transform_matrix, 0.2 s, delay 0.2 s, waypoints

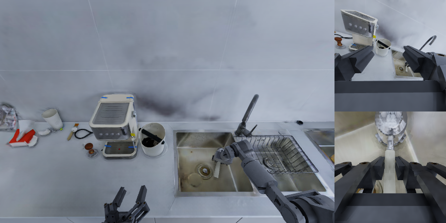R 651 -341 37, 39 -15 -91, -37 -93 0, 22. L 313 112 447, 95 -17 -26, -8 -94 33, 64. Base. Camera 105 2 988, 73 0 -68, 0 -100 0
right matrix: 0.842 -0.374 0.389 0.651 -0.342 -0.927 -0.153 -0.341 0.418 -0.005 -0.909 0.037; gripper: 0.022
left matrix: 0.301 -0.076 0.950 0.313 0.292 -0.941 -0.168 0.112 0.908 0.329 -0.261 0.447; gripper: 0.064
base: 0.000 0.000 0.000

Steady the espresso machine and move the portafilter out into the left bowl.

right matrix: 0.842 -0.374 0.389 0.651 -0.342 -0.927 -0.153 -0.341 0.418 -0.005 -0.909 0.027; gripper: 0.000
left matrix: 0.295 -0.075 0.953 0.313 0.289 -0.943 -0.164 0.112 0.911 0.323 -0.257 0.448
